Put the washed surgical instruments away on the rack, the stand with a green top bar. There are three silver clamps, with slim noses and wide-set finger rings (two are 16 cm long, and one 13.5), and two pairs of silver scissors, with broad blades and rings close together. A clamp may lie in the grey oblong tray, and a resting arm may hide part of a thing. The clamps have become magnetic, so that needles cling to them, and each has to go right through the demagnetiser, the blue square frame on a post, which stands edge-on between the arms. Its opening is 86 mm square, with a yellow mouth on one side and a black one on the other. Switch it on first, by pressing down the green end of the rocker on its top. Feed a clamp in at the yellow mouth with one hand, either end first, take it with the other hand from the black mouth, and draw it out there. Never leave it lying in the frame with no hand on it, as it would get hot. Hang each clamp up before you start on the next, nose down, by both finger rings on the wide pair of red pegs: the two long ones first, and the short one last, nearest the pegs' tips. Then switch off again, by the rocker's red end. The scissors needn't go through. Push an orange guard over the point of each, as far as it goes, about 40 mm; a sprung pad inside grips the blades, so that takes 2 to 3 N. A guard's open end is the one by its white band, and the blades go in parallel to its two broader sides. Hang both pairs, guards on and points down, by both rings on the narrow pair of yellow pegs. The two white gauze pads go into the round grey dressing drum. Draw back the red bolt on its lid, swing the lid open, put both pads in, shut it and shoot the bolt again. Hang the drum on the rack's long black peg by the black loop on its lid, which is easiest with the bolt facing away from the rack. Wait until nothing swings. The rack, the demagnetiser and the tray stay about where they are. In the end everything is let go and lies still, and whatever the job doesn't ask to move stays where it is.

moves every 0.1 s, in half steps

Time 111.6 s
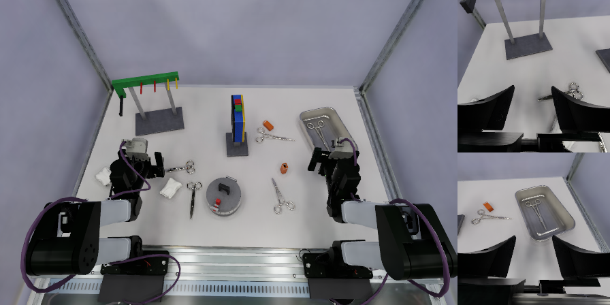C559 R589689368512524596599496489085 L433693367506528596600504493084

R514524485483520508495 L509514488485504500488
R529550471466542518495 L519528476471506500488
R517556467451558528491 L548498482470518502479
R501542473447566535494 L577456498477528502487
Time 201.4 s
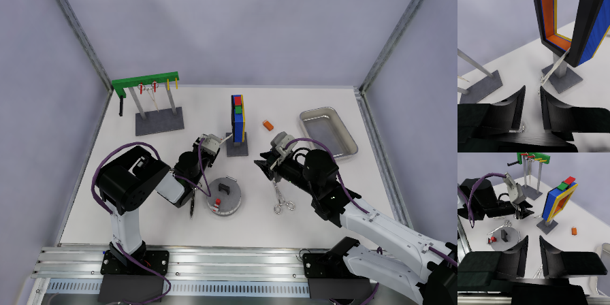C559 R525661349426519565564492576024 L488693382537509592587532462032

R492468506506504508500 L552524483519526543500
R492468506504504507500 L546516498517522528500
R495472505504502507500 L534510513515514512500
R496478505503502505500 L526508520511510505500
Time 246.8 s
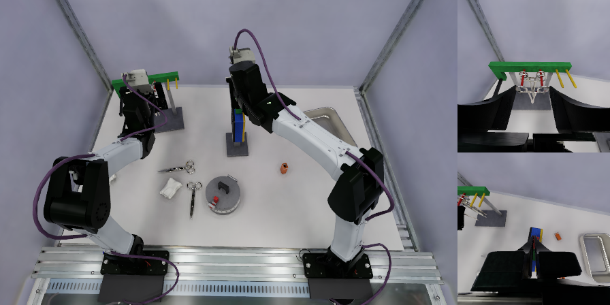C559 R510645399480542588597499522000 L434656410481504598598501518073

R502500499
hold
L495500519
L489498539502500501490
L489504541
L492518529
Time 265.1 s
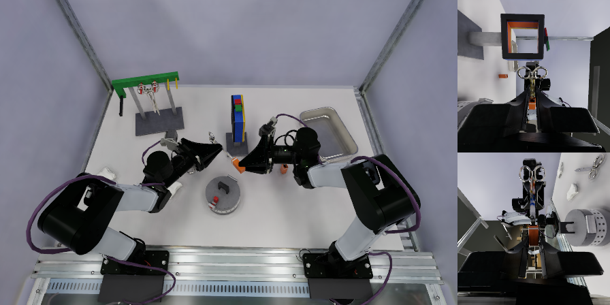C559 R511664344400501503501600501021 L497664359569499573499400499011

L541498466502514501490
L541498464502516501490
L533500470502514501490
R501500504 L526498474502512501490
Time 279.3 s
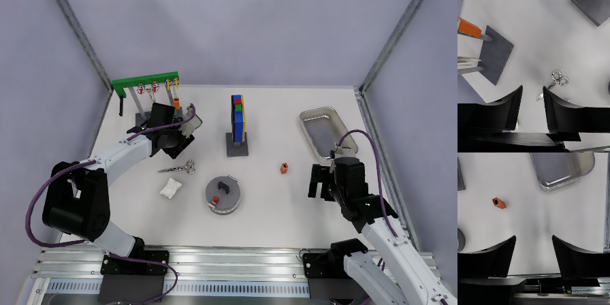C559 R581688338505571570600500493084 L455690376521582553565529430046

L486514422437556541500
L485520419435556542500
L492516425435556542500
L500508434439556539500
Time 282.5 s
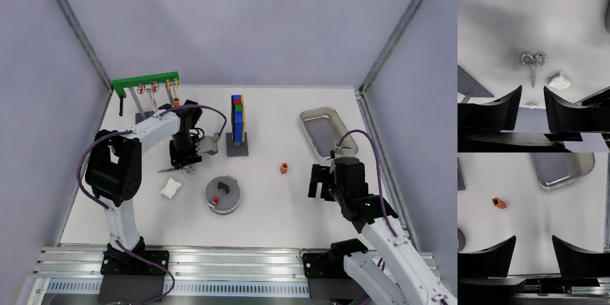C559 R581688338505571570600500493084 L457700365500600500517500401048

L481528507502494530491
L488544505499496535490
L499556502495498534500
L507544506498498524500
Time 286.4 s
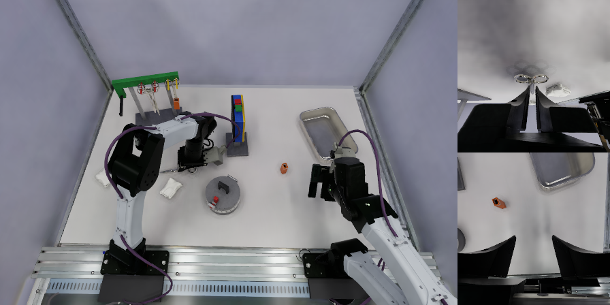C559 R581688338505571570600500493084 L459708363484599493517496402011

L558314468515494421491
L579308470525492409491
L596322468525492407491
L620352477527494408491
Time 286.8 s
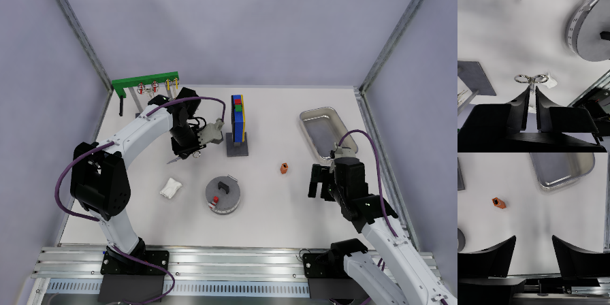C559 R581688338505571570600500493084 L468682362524597509521503402011

L636372490527492408491
L651384502531492411491
L663382510535492412491
L673390510534494414491
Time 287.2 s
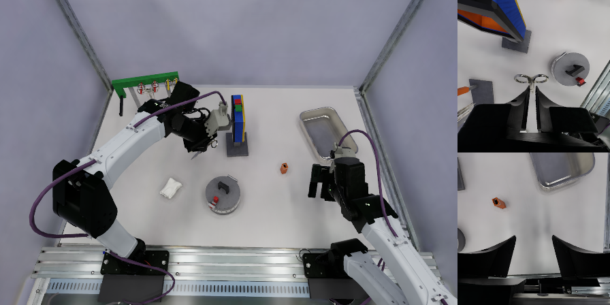C559 R581688338505571570600500493084 L488671363556580522528507404011

L677396511532494415491
L676406509529496419491
L674408508527496418491
L670410507527496423491
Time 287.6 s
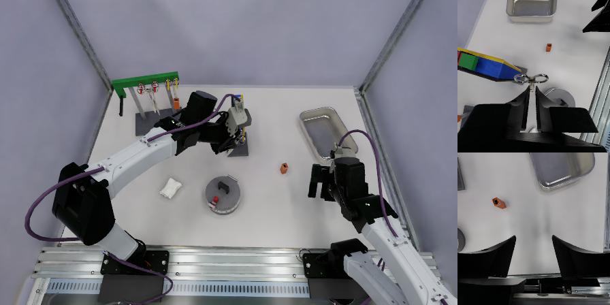C559 R581688338505571570600500493084 L512666363577556530532507405011

L667416511524496426491
L667440513520496433491
L660462513516496440491
L649474508514498450491
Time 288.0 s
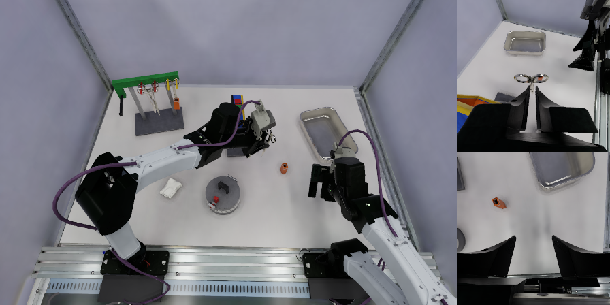C559 R581688338505571570600500493084 L537667363589534531532503405011

L640470503512500456491
L607470502513498462491
L583462508515498467491
L548460513516496471491
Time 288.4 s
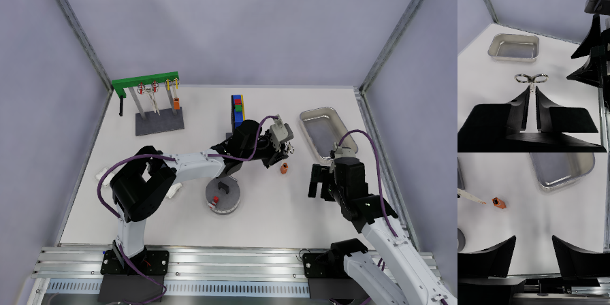C559 R581688338505571570600500493084 L552677360591529528530499405011

L529470516515496477491
L517474513511496482491
L511480507508496488491
L505474504507498489491
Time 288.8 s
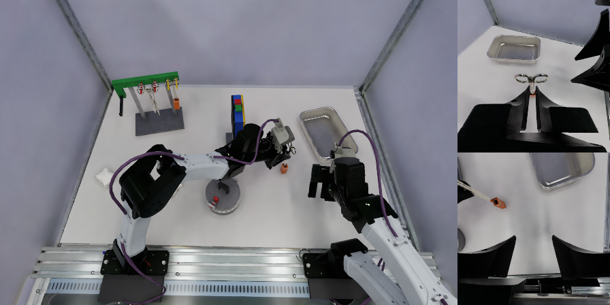C559 R581688338505571570600500493084 L554681362592526530531499405011

L504468501507498489491
L504464501507498489491
L504464501507498489491
L502466499507498489491
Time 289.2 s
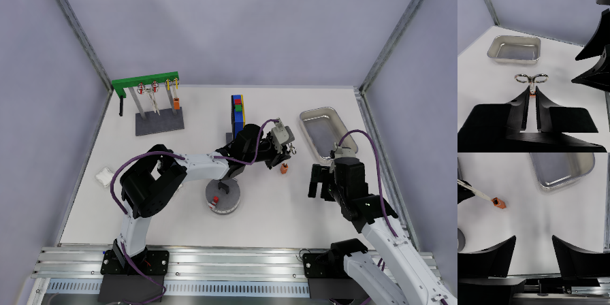C559 R581688338505571570600500493084 L555681362592525530531500405011

L502466499507498489491
L502468499505498491491
L502470499504498493491
L502472499504500495491
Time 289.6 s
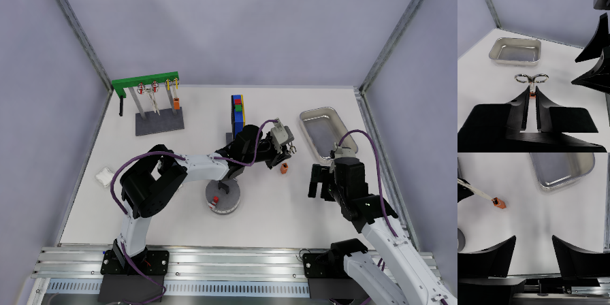C559 R581688338505571570600500493084 L555680362592523531532500405011

L501474498504500495491
L499478498
L498478499
L498482499
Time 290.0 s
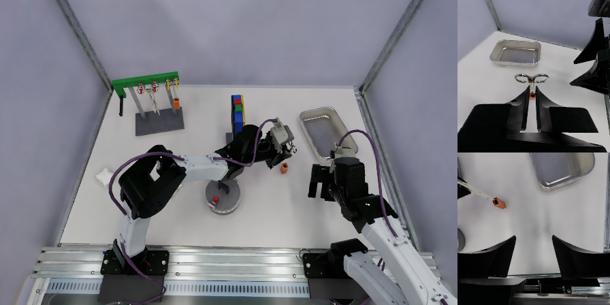C559 R581688338505571570600500493084 L555678362593521531532500405011

L500488500
hold
L500506500
L500506500
L500506500
L500506500
L500506500
L500506500
L500506500
L500506500
L500506500
L500508500500500500491
L501508502503500497491
L499518502
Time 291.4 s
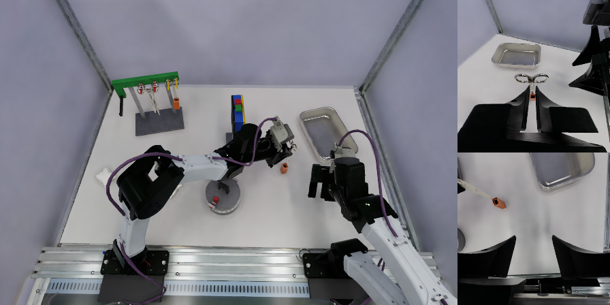C559 R581688338505571570600500493084 L555676362593519531532501405011

L498526501
L498536501
L499542502
L501550502
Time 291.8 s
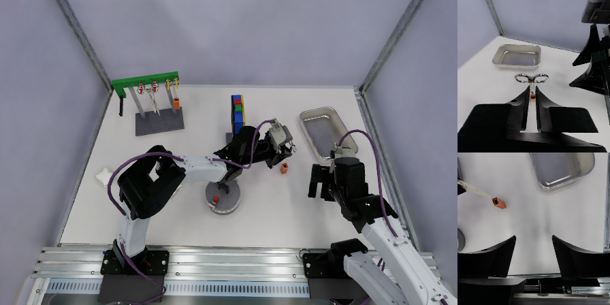C559 R581688338505571570600500493084 L555677362593517532532502405011

L501558502
L501564502
L499566502
L498568501
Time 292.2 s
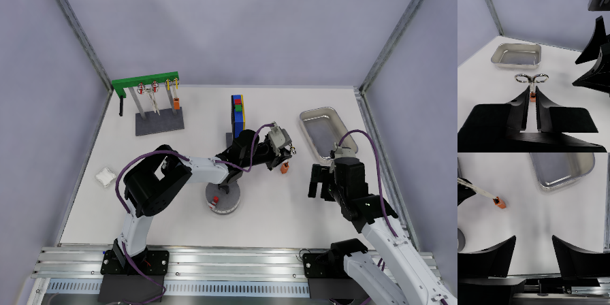C559 R581688338505571570600500493084 L556680363594514532532503405011

L494582498496500507491
L493594496491500512491
L489598495489500516491
L491572495493500511491
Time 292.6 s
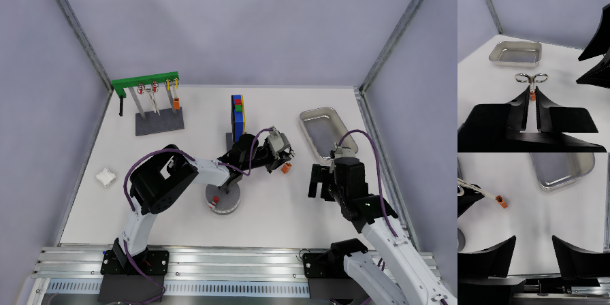C559 R581688338505571570600500493084 L556685363594514532532503405011

L489570495491500512491
L489570495490500514491
L489570495490500514491
L489570495490500514491
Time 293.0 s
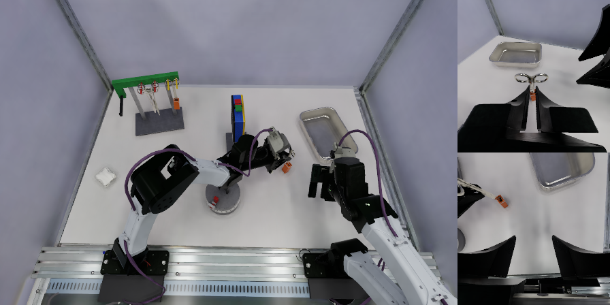C559 R581688338505571570600500493084 L556685363594512532532503405011

L489570495490500514491
L487568494489500516491
L488568492487500517491
L486568492487500517491
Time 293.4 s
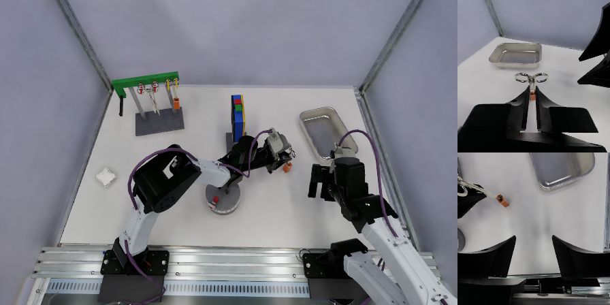C559 R581688338505571570600500493084 L556688363594513531531503405011

L486562492487500517491
L490522497493500509491
L491520495493498509491
L491522495493498511491
L493518496493498509491
L491518495493498509491
L491518495493500509491
L493518496493500509491
L491518495493500509491
L493518494493500509491
L493518496493500509491
L493518496493498509491
L493518496493498509491
L493518496493500509491
L489526495491500510491
L488534492490500514491
L490534491490500514491
L490534491490500514491
L488534492490498514491
L488534492490498514491
L488534492490500514491
L488534492490500514491
L488534492490500514491
L488534491490500514491
L488534491490500514491
L488534491490500514491
L488532492490500514491
L488532492490498514491
L488534492490498514491
L493518494493500509491
L496502499497500503491
L496478499496500505491
L494454498494498507491
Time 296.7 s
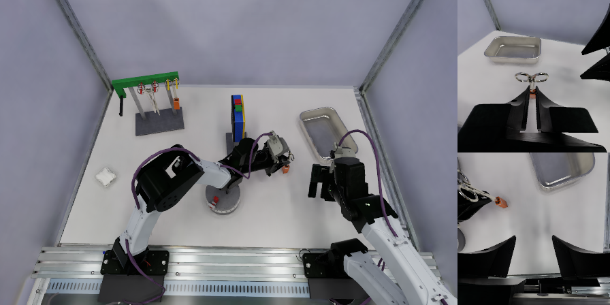C559 R581688338505571570600500493084 L556691362594516531531502405011

L464416505497482503491
L434380515504466495491
L392382514509454490491
L372380515515446483491
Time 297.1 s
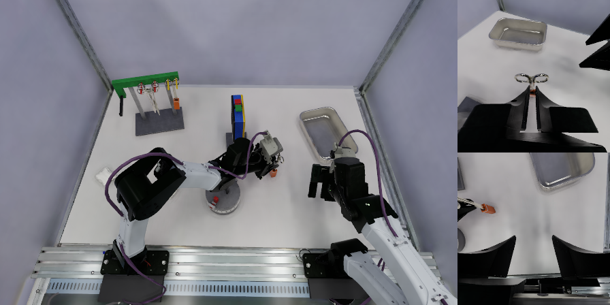C559 R581688338505571570600500493084 L546691359588529537539499408011

L361380522519442476491
L358378536523440475491
L356380548524436473491
L357382554525436476491
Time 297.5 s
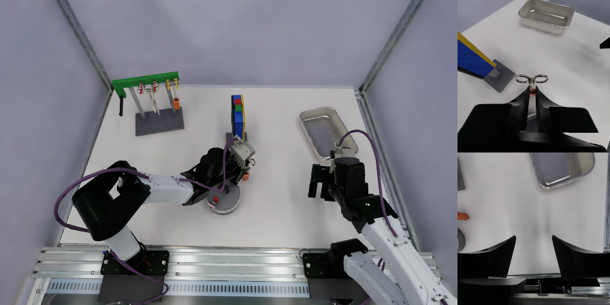C559 R581688338505571570600500493084 L517691357571536560564502423011

L359382561528434474491
L362380566528434474491
L369374578532432474491
L376366590535432472491
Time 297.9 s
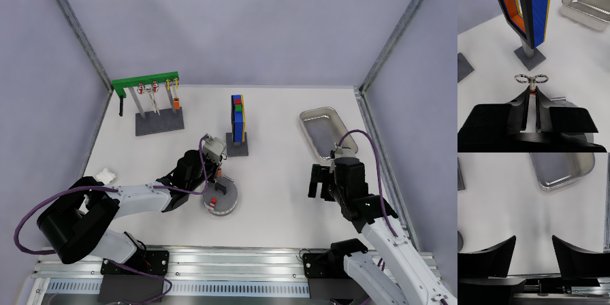C559 R581688338505571570600500493084 L495690360551539576582506442011

L382364605538430473491
L382368613538430473491
L384370622540428476491
L389364631542428476491
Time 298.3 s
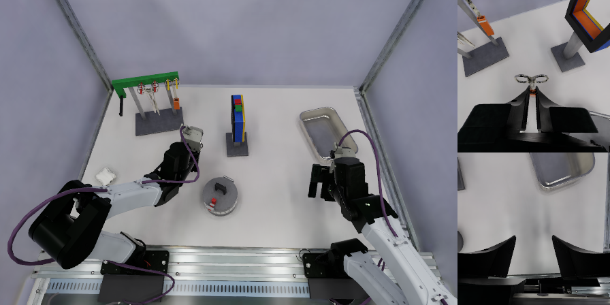C559 R581688338505571570600500493084 L473690370521541589595511472011

L409354651546430477491
L424350664548434478491
L452350661550448478491
L471352652550458478491
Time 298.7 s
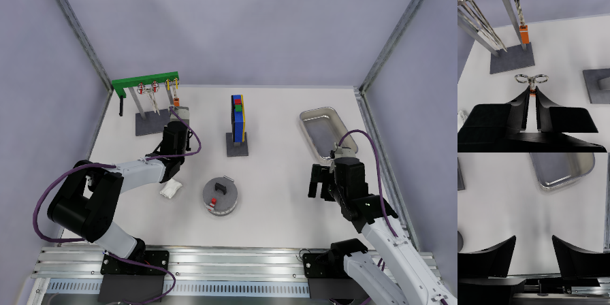C559 R581688338505571570600500493084 L459687387492540591599515502011

L489356632550472478491
L498358620550482478491
L499362608550488478491
L499364603550490478491
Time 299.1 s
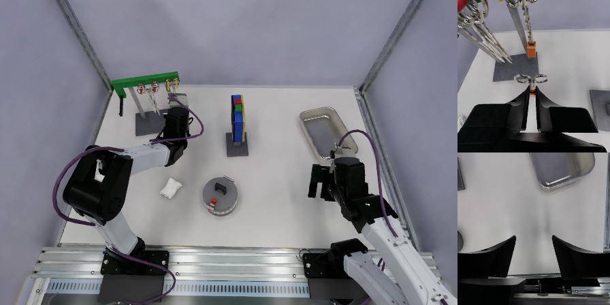C559 R581688338505571570600500493084 L455685399483538591598515512011

L501362596550492478491
L505360588550494478491
L511360574550496478491
L516362564549498480491
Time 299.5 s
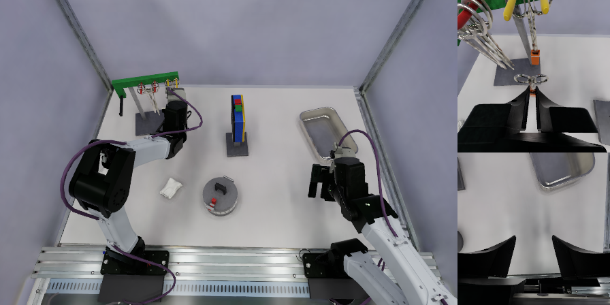C559 R581688338505571570600500493084 L453685405480537590598515516011

L518364557549498480491
L518366557549500480491
L518364557549500480491
L520364557549500480491
L516370554549498480491
